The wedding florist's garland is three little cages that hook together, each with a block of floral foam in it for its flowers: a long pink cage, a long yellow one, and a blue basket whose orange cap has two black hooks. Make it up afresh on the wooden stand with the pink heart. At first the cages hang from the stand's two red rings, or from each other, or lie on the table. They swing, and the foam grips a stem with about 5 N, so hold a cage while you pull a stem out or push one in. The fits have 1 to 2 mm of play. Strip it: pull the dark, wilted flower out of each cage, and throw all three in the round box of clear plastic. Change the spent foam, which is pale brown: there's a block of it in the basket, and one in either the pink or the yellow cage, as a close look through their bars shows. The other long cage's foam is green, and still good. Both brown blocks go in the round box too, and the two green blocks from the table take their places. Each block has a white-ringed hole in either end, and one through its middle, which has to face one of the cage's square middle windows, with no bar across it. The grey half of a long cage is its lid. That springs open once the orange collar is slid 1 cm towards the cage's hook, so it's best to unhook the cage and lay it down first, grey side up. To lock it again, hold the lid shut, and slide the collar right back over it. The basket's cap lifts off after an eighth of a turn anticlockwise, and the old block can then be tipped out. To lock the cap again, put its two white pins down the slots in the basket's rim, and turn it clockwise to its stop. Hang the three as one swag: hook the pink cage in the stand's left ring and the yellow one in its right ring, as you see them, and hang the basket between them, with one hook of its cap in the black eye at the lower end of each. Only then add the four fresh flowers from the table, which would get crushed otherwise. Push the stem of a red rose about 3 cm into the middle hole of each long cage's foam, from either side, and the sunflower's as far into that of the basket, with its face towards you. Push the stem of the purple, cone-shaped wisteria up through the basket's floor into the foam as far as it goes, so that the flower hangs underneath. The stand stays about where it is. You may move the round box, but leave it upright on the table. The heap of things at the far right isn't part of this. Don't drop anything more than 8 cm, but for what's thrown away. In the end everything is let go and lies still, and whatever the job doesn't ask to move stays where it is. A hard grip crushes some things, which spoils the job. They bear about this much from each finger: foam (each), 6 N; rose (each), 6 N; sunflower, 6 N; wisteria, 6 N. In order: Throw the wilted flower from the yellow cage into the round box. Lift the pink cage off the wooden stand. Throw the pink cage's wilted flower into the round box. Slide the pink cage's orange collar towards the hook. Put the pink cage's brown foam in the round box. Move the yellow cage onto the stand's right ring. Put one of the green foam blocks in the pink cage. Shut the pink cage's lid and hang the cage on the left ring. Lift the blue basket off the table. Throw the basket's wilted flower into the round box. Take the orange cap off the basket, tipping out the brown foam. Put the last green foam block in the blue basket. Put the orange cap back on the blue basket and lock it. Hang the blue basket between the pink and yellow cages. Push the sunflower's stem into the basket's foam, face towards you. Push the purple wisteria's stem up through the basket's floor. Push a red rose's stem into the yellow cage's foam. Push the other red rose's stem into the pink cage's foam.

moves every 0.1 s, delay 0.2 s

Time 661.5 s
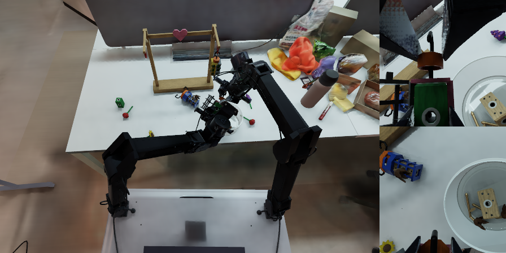C561 R537675379468590529583541462025 L530677367521535591582544464028

hold
hold
hold
hold
hold
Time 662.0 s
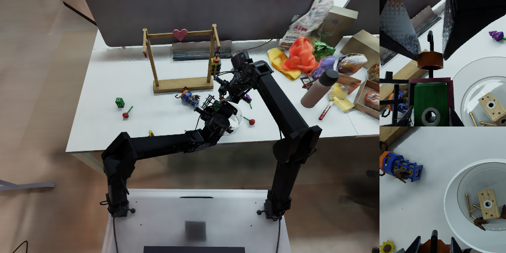C561 R537675380468590529583542462025 L530677368522536591582543463028

hold
L500500499500500500514
L500500500500500500511
L500498500501500499506
L500497501
